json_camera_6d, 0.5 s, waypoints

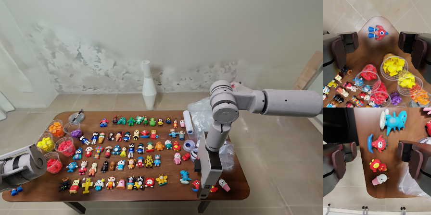R 174 345 713, 1 73 68, 8 -68 73, 101. L -699 290 674, -7 78 62, -70 -48 53, 100. Base. Camera 801, -1 -73 -68
{"right": {"position": [0.174, 0.345, 0.713], "rotation": [-0.997, -0.049, 0.065, 0.081, -0.677, 0.732], "gripper": 0.101}, "left": {"position": [-0.699, 0.290, 0.674], "rotation": [-0.715, 0.399, -0.575, -0.696, -0.485, 0.529], "gripper": 0.100}, "base": [0.000, 0.000, 0.000]}

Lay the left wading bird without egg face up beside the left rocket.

{"right": {"position": [0.174, 0.345, 0.713], "rotation": [-0.997, -0.044, 0.064, 0.077, -0.678, 0.731], "gripper": 0.101}, "left": {"position": [-0.693, 0.260, 0.701], "rotation": [-0.768, 0.355, -0.533, -0.634, -0.541, 0.553], "gripper": 0.100}, "base": [0.000, 0.000, 0.004]}
